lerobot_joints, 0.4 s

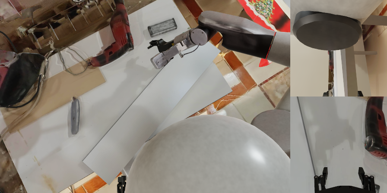R joints 53 66 -76 -100 12 8 39, 424 -180 41, 28 50 -82, 92 10 38, 69. L joints 68 19 4 -91 97 -10 64, 64 174 9, 86 -49 -9, -11 -1 -99, 68. Camera 156 22 965, 15 -8 -98, -49 -87 0
{"right_j1.pos": 53.0, "right_j2.pos": 66.5, "right_j3.pos": -76.4, "right_j4.pos": -100.5, "right_j5.pos": 12.0, "right_j6.pos": 8.5, "right_j7.pos": 39.4, "right_grip.pos": 99, "left_j1.pos": 67.5, "left_j2.pos": 18.8, "left_j3.pos": 3.6, "left_j4.pos": -91.3, "left_j5.pos": 97.0, "left_j6.pos": -9.8, "left_j7.pos": 63.9, "left_grip.pos": 98}

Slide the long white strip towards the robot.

{"right_j1.pos": 48.8, "right_j2.pos": 74.5, "right_j3.pos": -78.1, "right_j4.pos": -111.6, "right_j5.pos": 11.9, "right_j6.pos": 10.5, "right_j7.pos": 33.7, "right_grip.pos": 100, "left_j1.pos": 63.9, "left_j2.pos": 18.7, "left_j3.pos": 4.7, "left_j4.pos": -91.5, "left_j5.pos": 98.4, "left_j6.pos": -9.8, "left_j7.pos": 62.6, "left_grip.pos": 83}
